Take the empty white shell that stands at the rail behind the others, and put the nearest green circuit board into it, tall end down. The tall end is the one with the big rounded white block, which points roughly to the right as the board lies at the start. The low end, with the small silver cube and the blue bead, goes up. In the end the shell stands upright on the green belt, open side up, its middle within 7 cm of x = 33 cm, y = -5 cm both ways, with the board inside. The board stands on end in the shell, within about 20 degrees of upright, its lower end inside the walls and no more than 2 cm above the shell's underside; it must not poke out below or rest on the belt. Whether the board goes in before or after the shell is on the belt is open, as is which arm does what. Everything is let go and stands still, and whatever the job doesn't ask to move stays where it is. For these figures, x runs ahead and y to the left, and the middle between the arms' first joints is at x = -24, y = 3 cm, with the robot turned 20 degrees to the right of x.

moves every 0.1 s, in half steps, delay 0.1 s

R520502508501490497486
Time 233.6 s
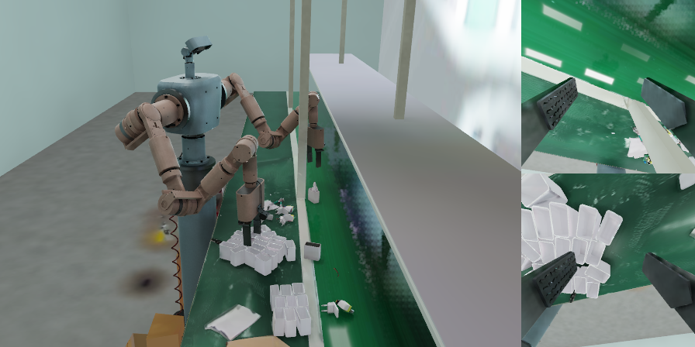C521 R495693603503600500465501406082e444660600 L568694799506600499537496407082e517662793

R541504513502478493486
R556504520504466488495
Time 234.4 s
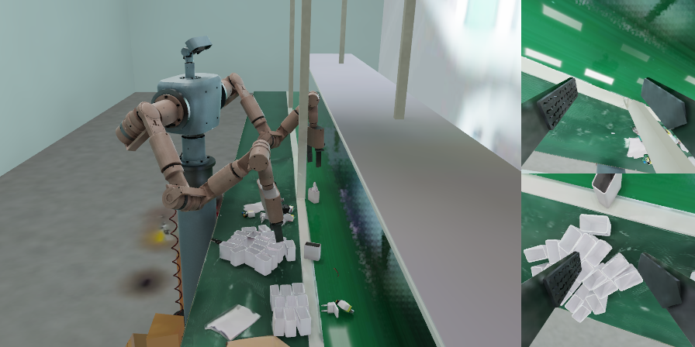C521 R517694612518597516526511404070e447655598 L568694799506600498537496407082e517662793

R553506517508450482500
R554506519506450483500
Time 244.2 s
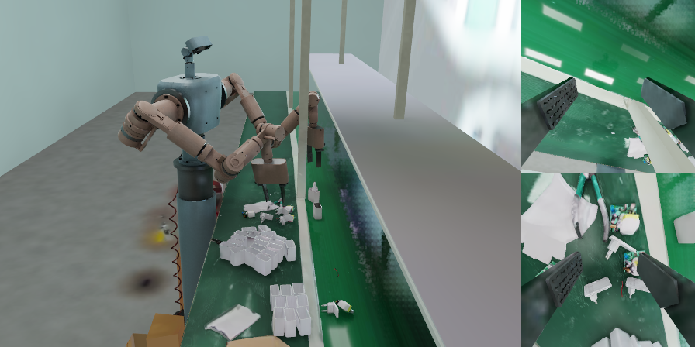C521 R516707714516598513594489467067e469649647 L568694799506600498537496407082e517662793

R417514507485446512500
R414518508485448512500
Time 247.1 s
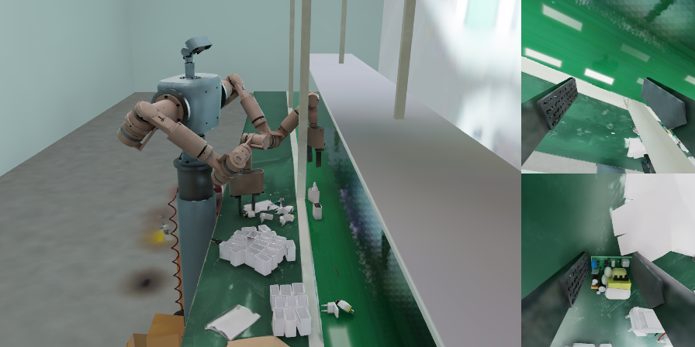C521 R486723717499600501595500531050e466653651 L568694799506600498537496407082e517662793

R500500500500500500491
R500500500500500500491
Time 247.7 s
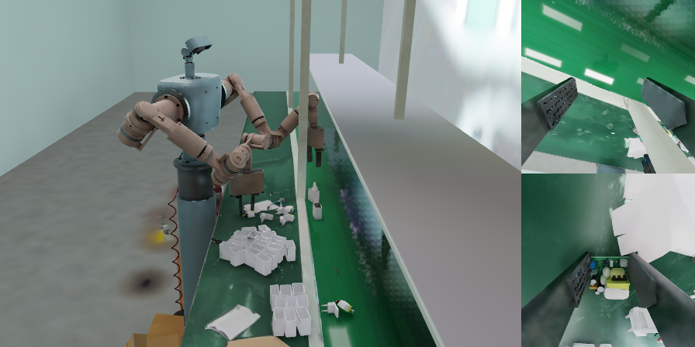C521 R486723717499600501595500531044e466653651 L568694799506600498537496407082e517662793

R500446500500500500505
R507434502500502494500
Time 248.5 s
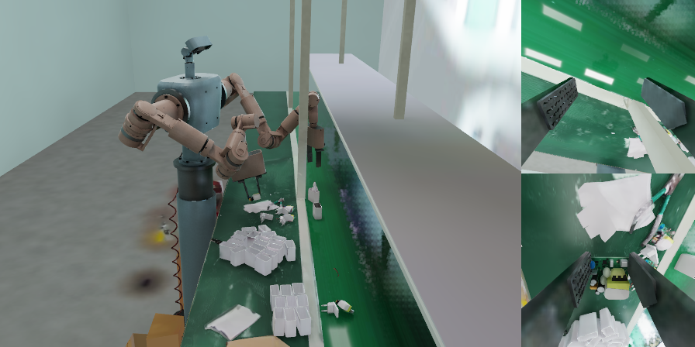C521 R497702717525597502596475510044e470647651 L568694799506600498537496407082e517662793

R574484492510534462500
R571488491510536464500
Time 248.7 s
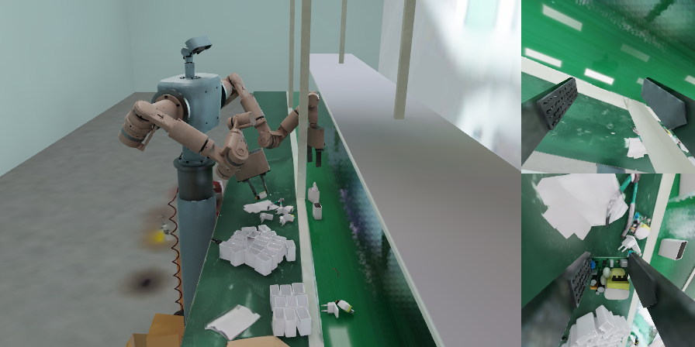C521 R505699715539592500592461496044e470647650 L568694799506600498537496407082e517662793

R567488492510534464500
R564488494513534465500
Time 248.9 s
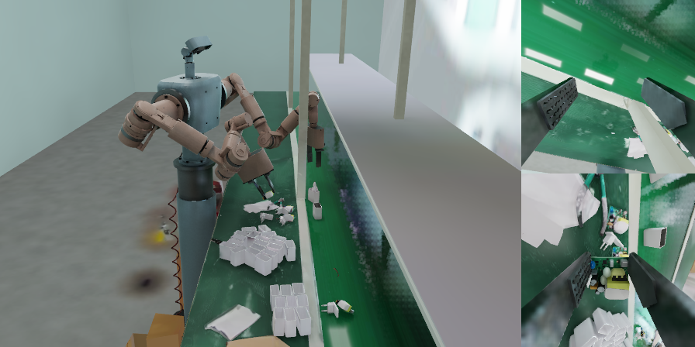C521 R513698714551586497584449481044e470648650 L568694799506600498537496407082e517662793

R563488496515534465500
R562488494517534466500
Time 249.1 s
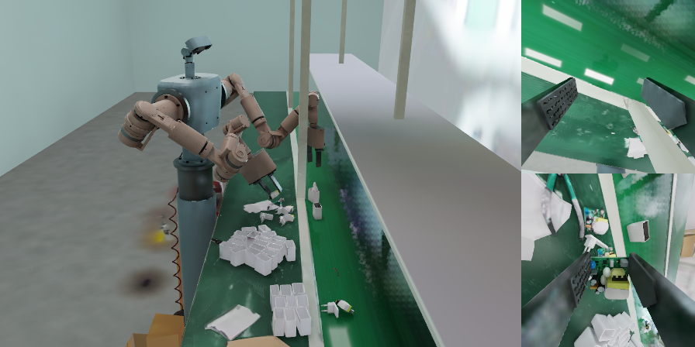C521 R520697713562579494573440467044e468650651 L568694799506600498537496407082e517662793

R560490495519532465500
R557490494521530465500
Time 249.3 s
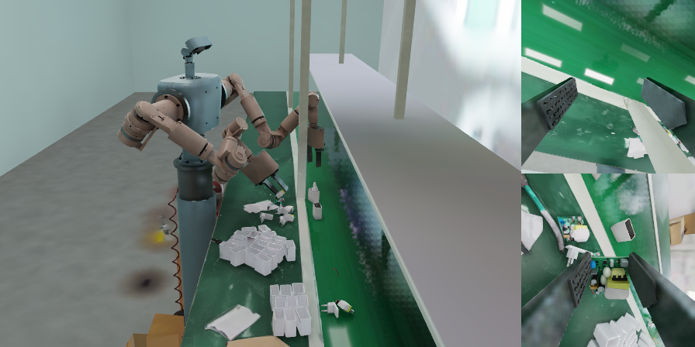C521 R527695712571570491559434453044e467653652 L568694799506600498537496407082e517662793

R554490495524528466500
R554490495527524464500
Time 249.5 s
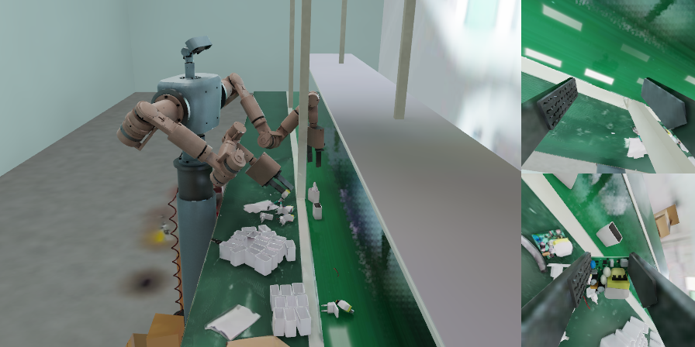C521 R533694711578561488544432441044e464655653 L568694799506600498537496407082e517662793

R554492495529522464500
R551494494530518466500
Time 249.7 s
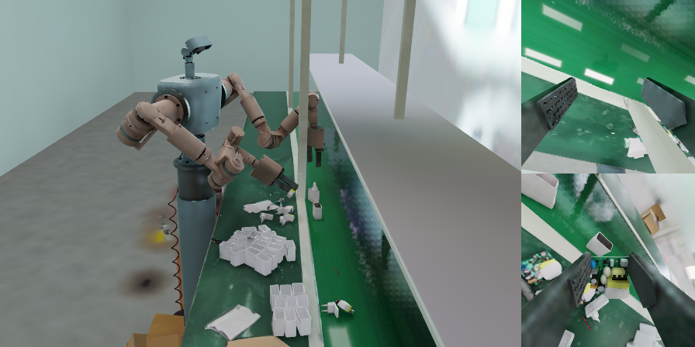C521 R540692712585551487528435430044e462658654 L568694799506600498537496407082e517662793

R551494494533514467500
R551496494537508467500e462540484
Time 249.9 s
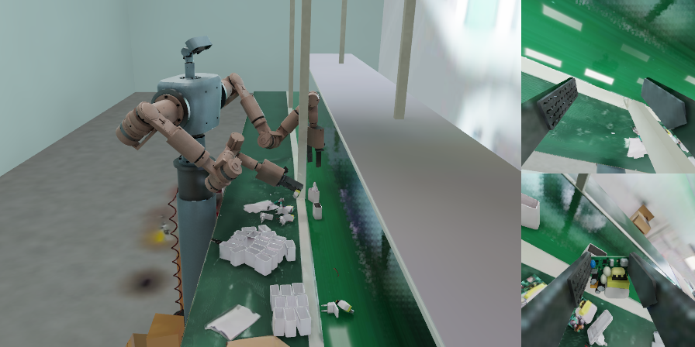C521 R545691711590541487515442420044e459662653 L568694799506600498537496407082e517662793

R549498495537504467500e459540481
R546506492538498469500
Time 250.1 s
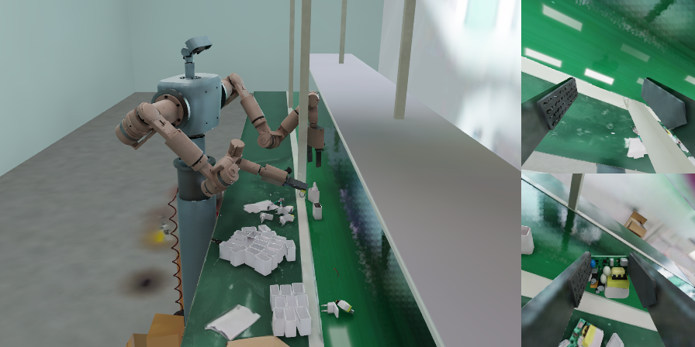C521 R551690711595531490506453412044e456665651 L568694799506600498537496407082e517662793

R547506494538494469500
R543512491534490471500
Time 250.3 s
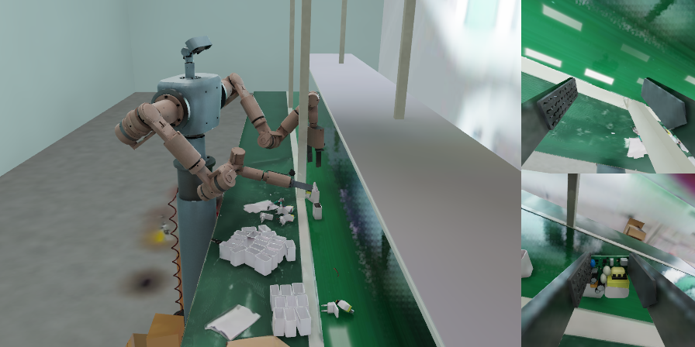C521 R557690710598520495501468405044e453668649 L568694799506600498537496407082e517662793

R540516494533486473500
R530518495527486480500
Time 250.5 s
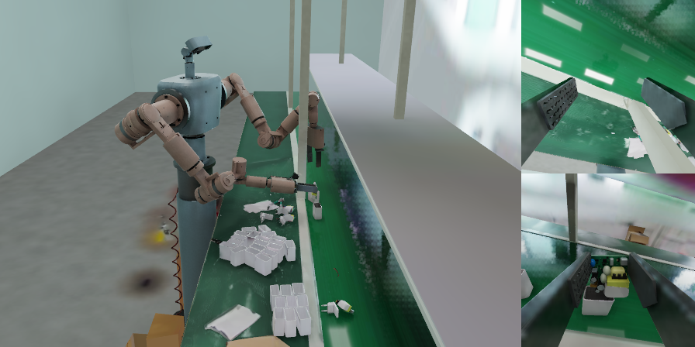C521 R561691710600509501502483402044e451670646 L568694799506600498537496407082e517662793

R520516497518488485500
R510508498508494493500
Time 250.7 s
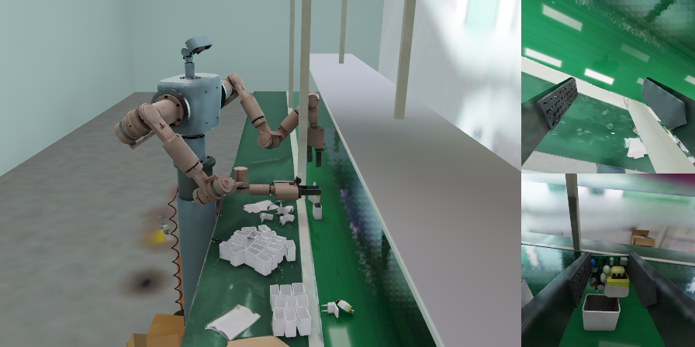C521 R564693709600502506506493400044e450671645 L568694799506600498537496407082e517662793

Re492506503
Re493506505
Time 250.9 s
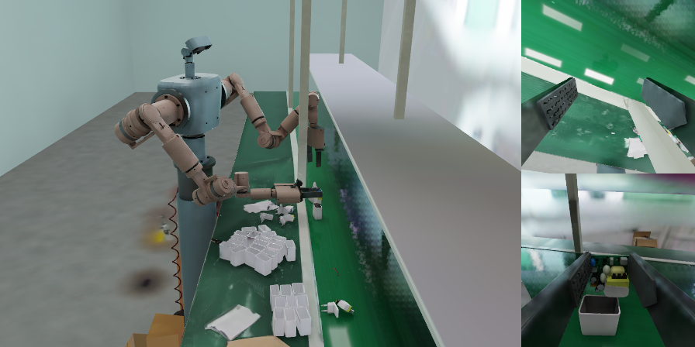C521 R565694709600500508507494400044e449671645 L568694799506600498537496407082e517662793

hold
hold
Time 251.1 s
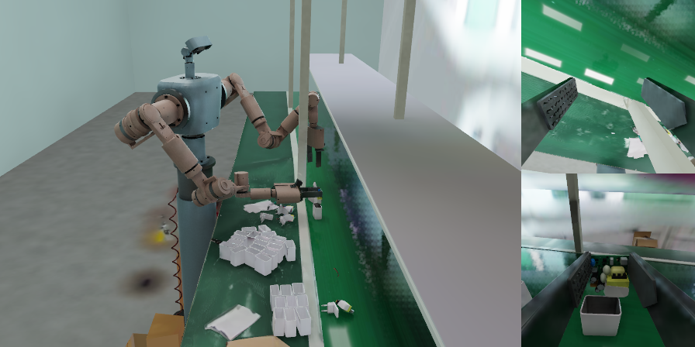C521 R565694709600500508508494400044e448672645 L568694799506600498537496407082e517662793

hold
R498508505500498500500
R493516511502494499500
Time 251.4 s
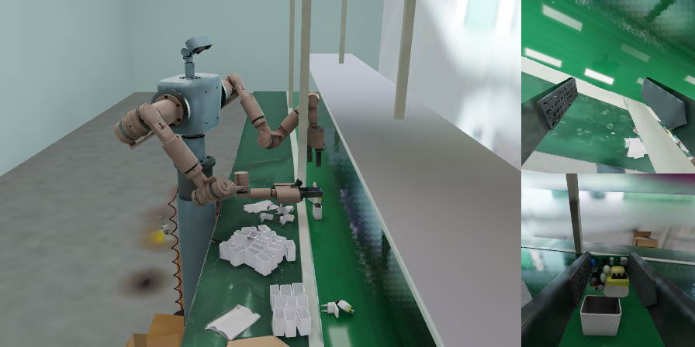C521 R565694709600500508508494400044e448672645 L568694799506600498537496407082e517662793

R493518511
R496518508
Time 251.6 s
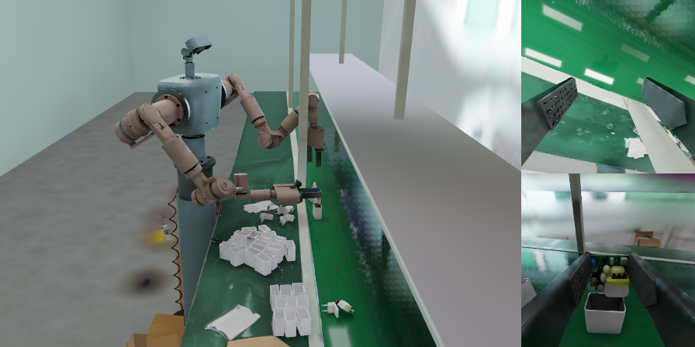C521 R565696710599499510510495401044e448672645 L568694799506600498537496407082e517662793

R497510503
hold
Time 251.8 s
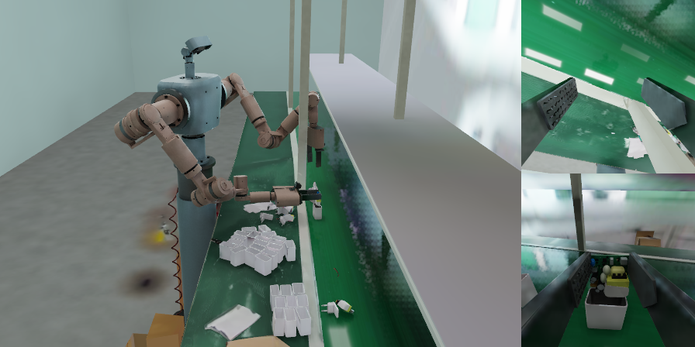C521 R564698711599500510510495401044e447673646 L568694799506600498537496407082e517662793

hold
hold
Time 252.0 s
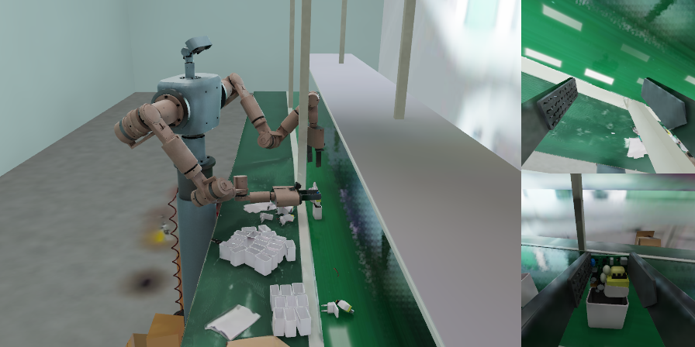C521 R564698711599500510510495401044e447673646 L568694799506600498537496407082e517662793

hold
R501506502
R499510503498502501500
R499510503
